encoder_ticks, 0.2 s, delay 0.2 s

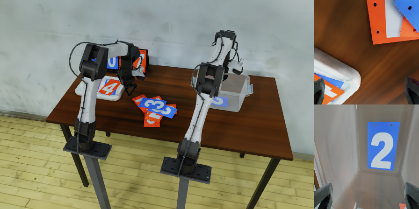R joints -9 134 144 -87 0 79, 481 -307 174, 21 -2 -98, -98 -3 -21, 86. L joints -11 118 96 -72 -3 40, 374 171 77, -5 7 -100, -77 -64 -1, 97. Camera -619 -273 943, 71 19 -68, 26 -97 0
1946,3575,3686,1054,2044,2948,86,1928,3388,3141,1233,2011,2498,97

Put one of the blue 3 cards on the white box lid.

1945,3553,3682,1055,2042,2948,86,1808,3398,3161,1239,2038,2625,97
